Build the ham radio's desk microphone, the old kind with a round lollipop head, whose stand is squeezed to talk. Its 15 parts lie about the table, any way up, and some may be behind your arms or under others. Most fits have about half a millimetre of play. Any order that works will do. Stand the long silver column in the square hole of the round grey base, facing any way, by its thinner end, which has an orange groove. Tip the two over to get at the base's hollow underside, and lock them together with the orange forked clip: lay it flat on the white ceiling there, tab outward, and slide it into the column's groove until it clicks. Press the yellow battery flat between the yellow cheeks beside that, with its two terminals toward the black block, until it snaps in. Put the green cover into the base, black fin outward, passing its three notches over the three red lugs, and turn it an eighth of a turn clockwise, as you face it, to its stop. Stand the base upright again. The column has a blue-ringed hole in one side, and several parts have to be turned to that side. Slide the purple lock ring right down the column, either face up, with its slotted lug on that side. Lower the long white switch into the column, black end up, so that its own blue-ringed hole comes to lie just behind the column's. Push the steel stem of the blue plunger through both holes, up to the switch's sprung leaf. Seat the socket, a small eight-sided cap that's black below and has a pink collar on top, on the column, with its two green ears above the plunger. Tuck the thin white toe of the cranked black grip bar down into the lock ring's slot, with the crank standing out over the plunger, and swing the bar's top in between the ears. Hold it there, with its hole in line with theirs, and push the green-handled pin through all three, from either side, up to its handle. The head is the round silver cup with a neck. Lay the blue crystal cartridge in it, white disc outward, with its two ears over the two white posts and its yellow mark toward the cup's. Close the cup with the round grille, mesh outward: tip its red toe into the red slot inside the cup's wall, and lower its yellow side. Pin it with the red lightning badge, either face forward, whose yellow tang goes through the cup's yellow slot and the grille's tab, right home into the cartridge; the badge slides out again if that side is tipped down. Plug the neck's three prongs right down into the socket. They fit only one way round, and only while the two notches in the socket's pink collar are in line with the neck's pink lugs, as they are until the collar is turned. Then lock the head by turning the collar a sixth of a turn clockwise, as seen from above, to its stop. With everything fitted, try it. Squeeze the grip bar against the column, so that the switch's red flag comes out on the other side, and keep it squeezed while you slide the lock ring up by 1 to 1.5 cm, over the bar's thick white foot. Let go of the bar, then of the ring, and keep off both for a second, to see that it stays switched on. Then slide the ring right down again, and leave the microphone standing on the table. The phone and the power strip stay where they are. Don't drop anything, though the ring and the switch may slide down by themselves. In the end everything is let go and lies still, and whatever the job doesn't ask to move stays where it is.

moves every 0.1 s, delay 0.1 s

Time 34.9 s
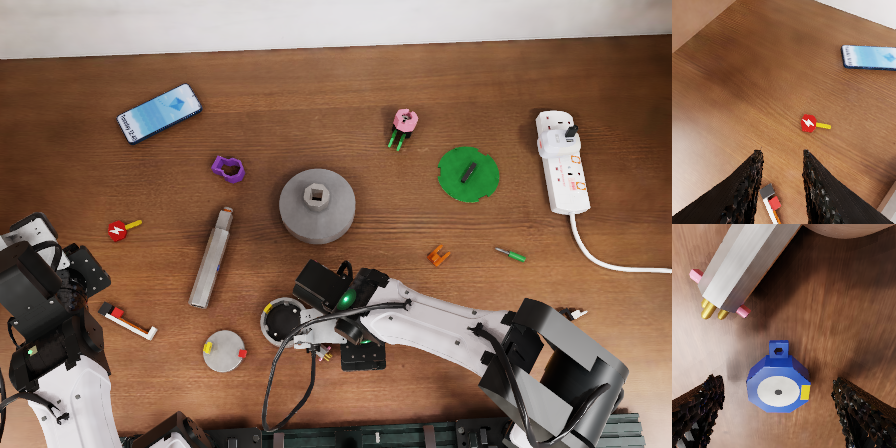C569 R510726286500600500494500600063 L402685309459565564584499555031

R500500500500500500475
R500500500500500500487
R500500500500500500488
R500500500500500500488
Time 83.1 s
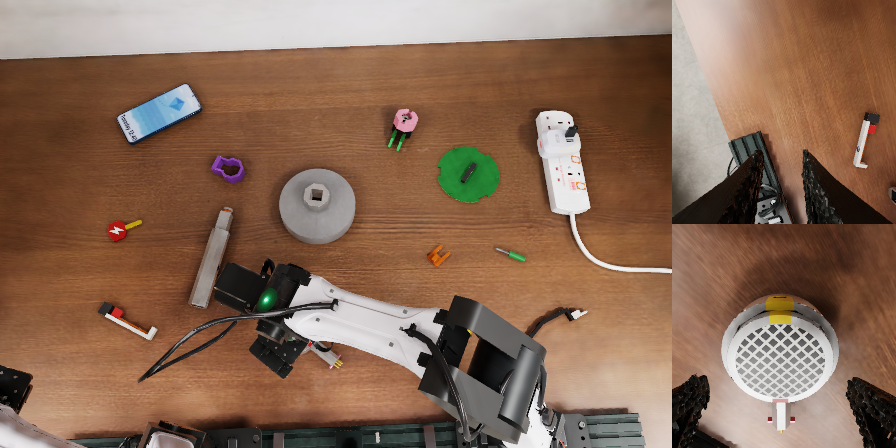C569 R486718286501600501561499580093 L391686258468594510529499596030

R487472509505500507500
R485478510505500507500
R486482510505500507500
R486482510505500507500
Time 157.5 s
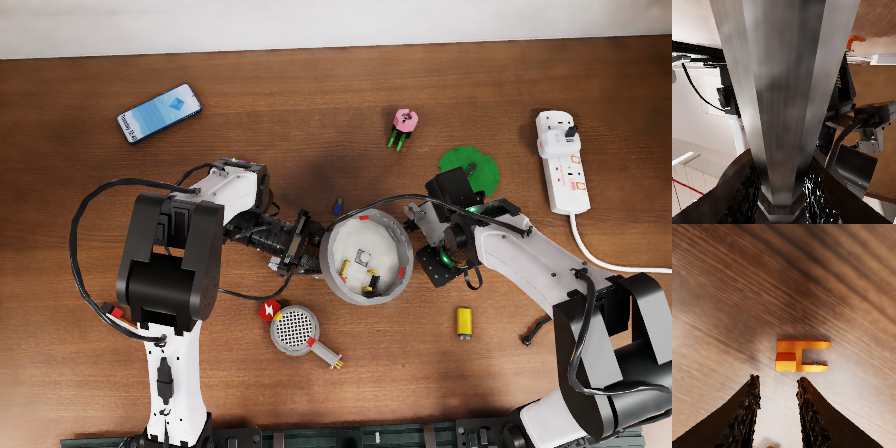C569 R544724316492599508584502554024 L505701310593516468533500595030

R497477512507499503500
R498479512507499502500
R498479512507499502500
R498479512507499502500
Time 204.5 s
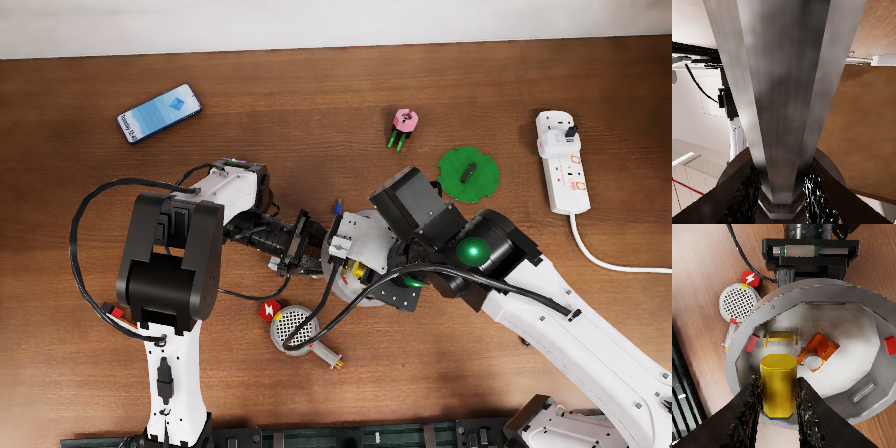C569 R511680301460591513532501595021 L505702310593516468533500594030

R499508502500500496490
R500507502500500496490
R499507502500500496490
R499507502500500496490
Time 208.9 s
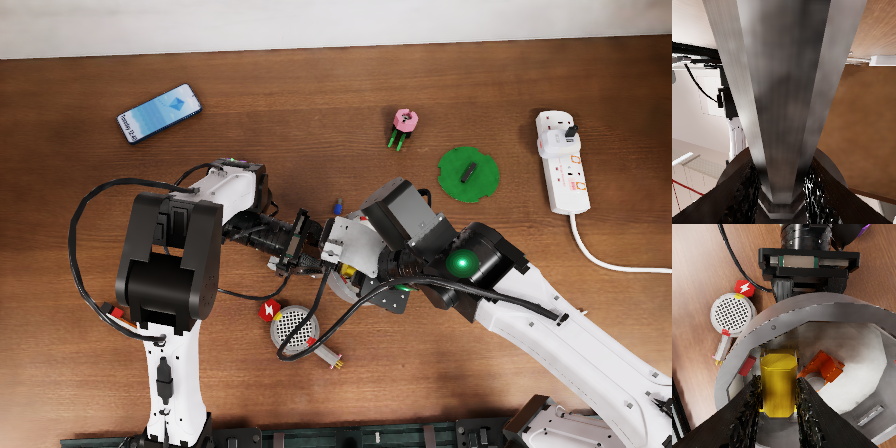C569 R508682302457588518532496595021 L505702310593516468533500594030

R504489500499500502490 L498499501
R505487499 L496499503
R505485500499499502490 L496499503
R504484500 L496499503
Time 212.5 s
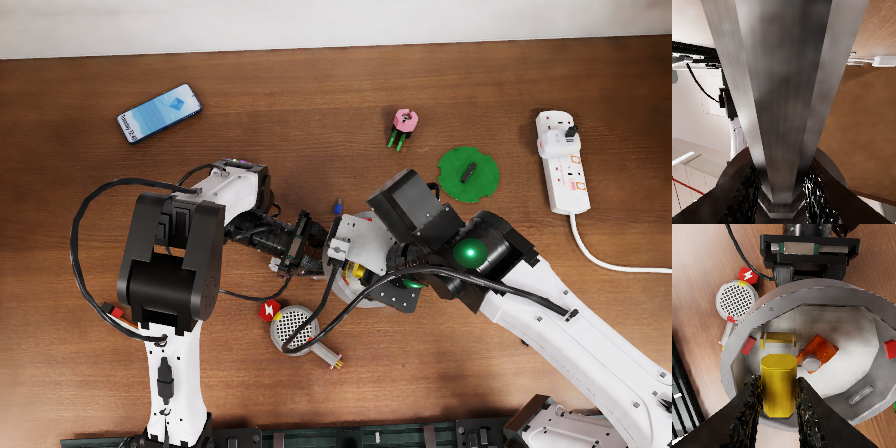C569 R511680301461591514532499595021 L505702310593516467533501594030

R500505500
R500503500
R501503500
R500502500
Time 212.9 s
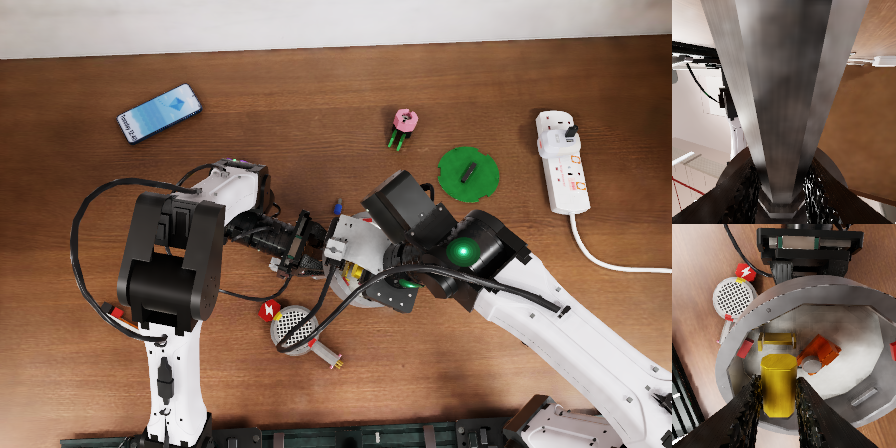C569 R511682301463592514532499595021 L505702310593516467533501594030

R500502499
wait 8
R499502499
R498502499
R498502499
R498503500
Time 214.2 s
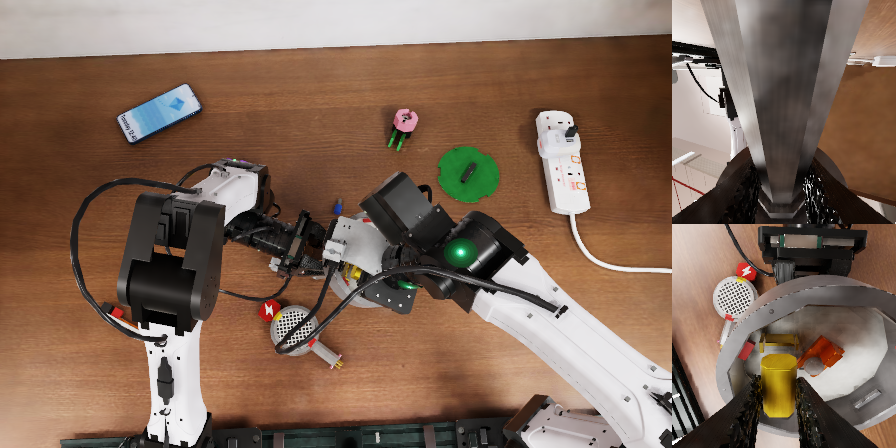C569 R511682301463592514532499595021 L505702310593516467533501594030

R499504501
R498504501
R498504501
R497504501500500500490
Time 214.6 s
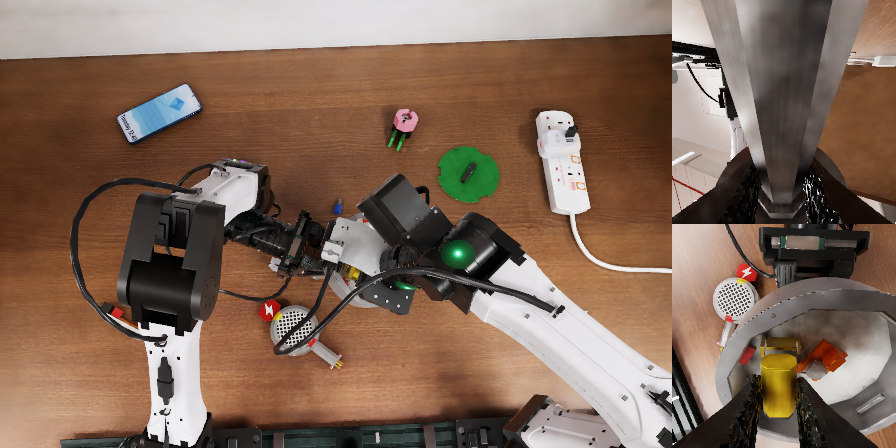C569 R510683301463592514532499595021 L505702310593516467533501594030

R498504502500500502490
R498504502501500503490
R497505501501500506490
R498505500501500507490
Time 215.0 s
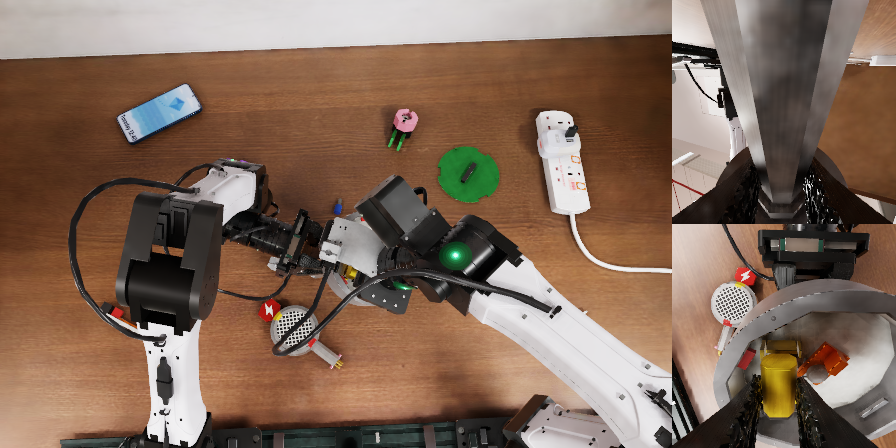C569 R509684301461591515532498595021 L505702310593516468532500595030

R498504498500500506490
R498502497499500505490
R498501497499500504490
R498500497498499503490
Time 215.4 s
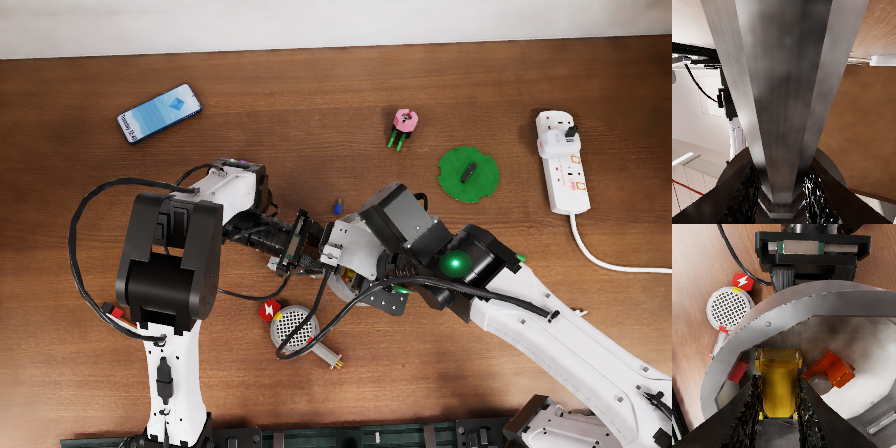C569 R508686302458589517532497595021 L505702310593516468532500595030

R499500497498499502490
R499500497498499502490
R499500497498499502490
R499500497498499502490
R499500497498499502490
R499500497
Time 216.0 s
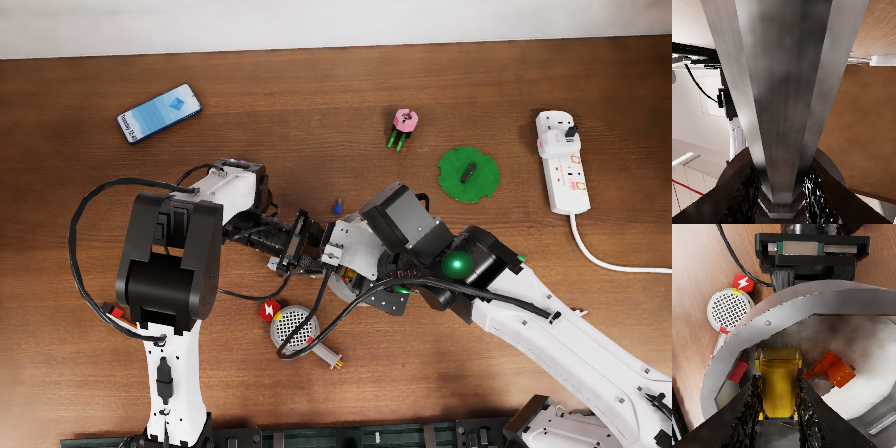C569 R508686302457589517533497595021 L505702310593516468532500595030

R499500498
hold
hold
hold
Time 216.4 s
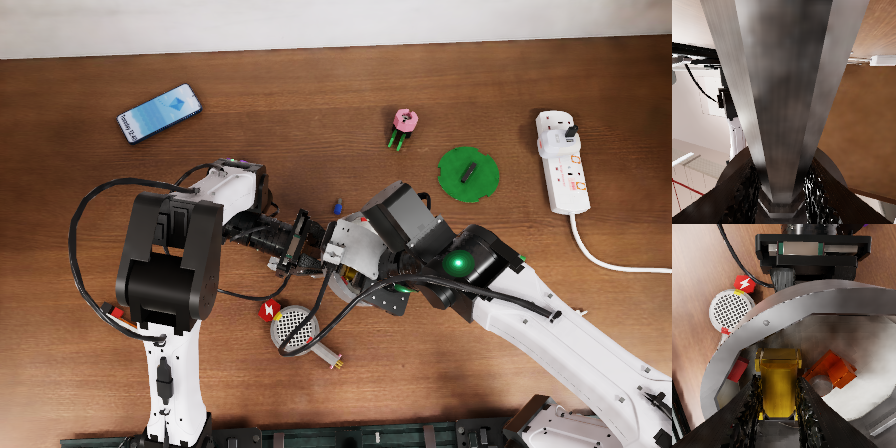C569 R508686302456589516533499594021 L505702310593516468532500595030

R500500499500500500514
R500500500500500500505
hold
R501500502
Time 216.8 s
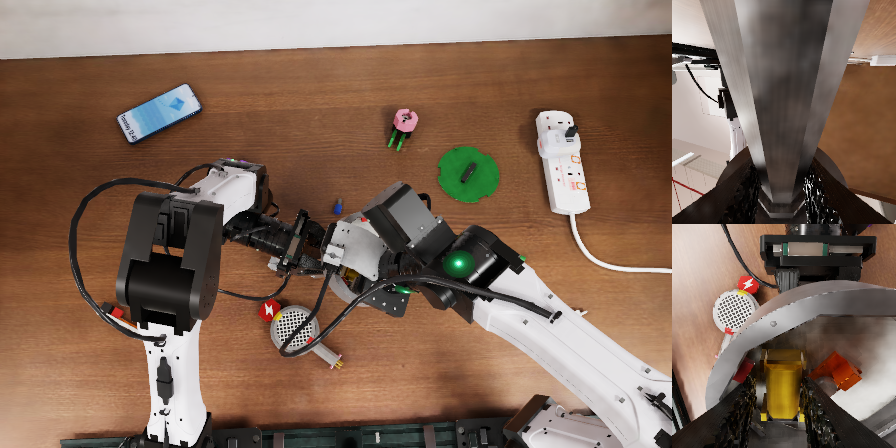C569 R508686301456588515532500595028 L505702310593516468533500594030

R500490504503500501500
R499480506505501503500
R500480505504501502500
R502480504504501502500
R503480503504500502500
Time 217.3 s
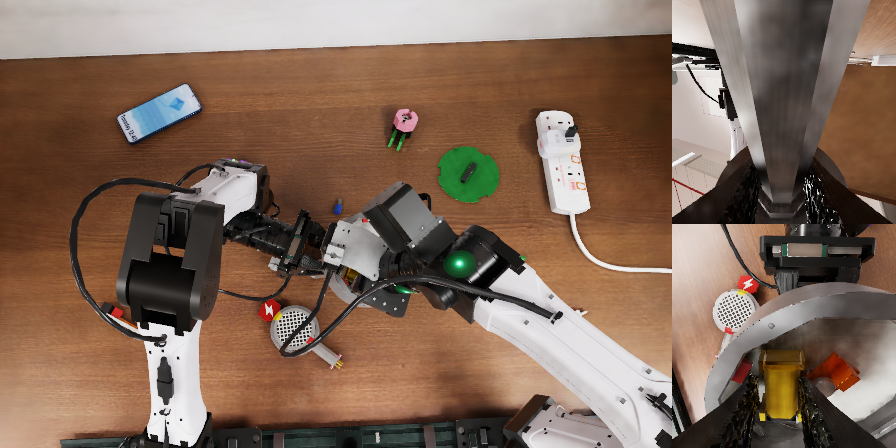C569 R508686301456588515532500595026 L505702310593516467533500594030

R503480503503500502500
R508475499502500501500
R513471496501500500500
R509473499
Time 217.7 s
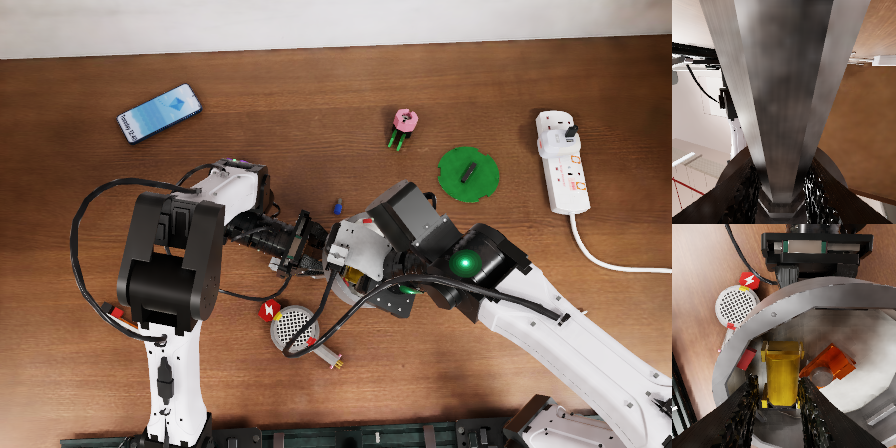C569 R511684299457590513532501595026 L505702310593516467533500594030

R502477506505500503500
R500484507504500502500
R501486506504501501500
R501486506504501501500
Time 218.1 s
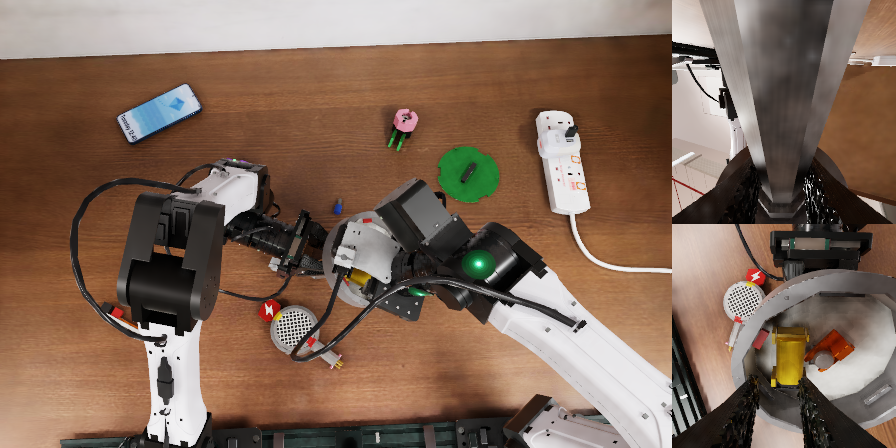C569 R512681298457589513531502595026 L505702310593516467533501594030

R501487506504501501500
R501489505503501501500
R502494504
R502496503
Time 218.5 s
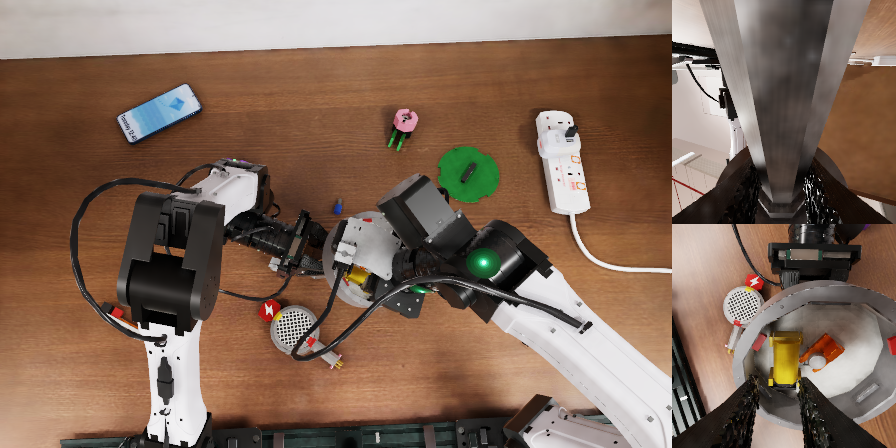C569 R512679299456589514532500595026 L505702310593516467533501594030

R501499501
hold
hold
hold
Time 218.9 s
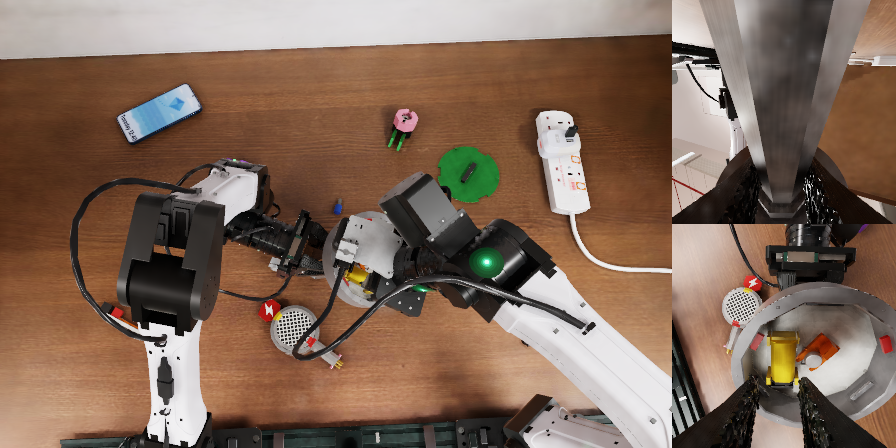C569 R512678300456588515532500595026 L505702310593516467533501594030

hold
hold
R507500509497507499500
R514499519494515497500
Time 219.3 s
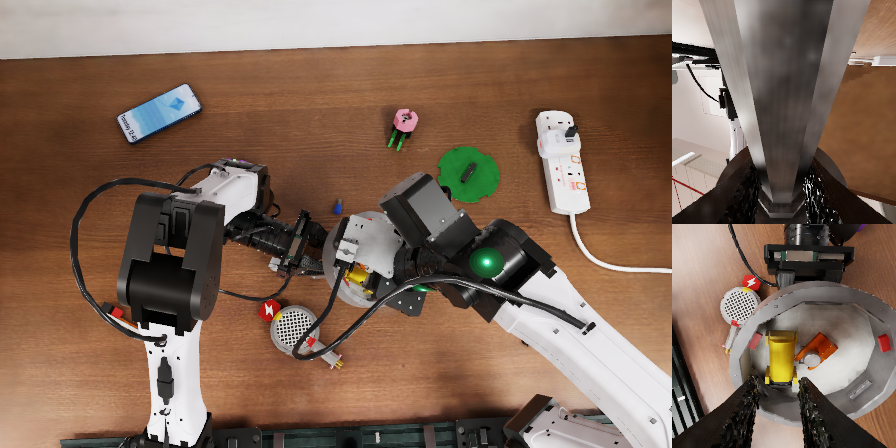C569 R512678300456589516532499595026 L505702310593516467533501594030

R518496527492521497500
R519497529491524497500
R520498529491525498500
R520497528491525498500
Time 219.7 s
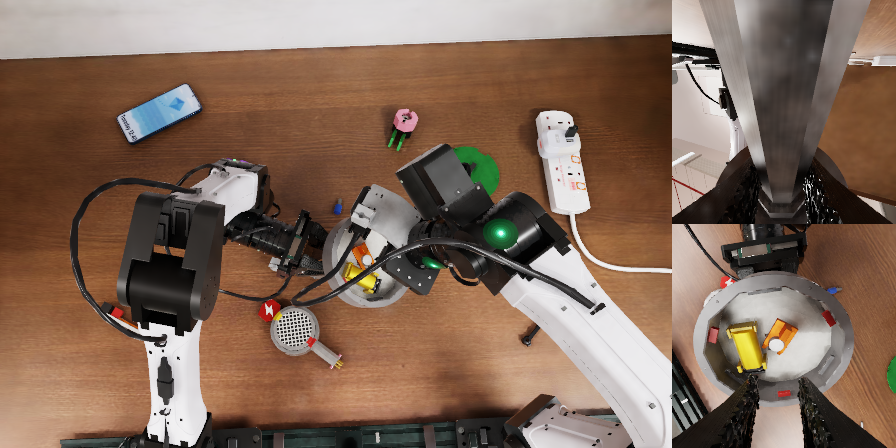C569 R518674307462590519550503587026 L505702310593516467533501594030

R520499528491525498500
R520501528491526498500
R521504529490526498515
R522506529490526498515
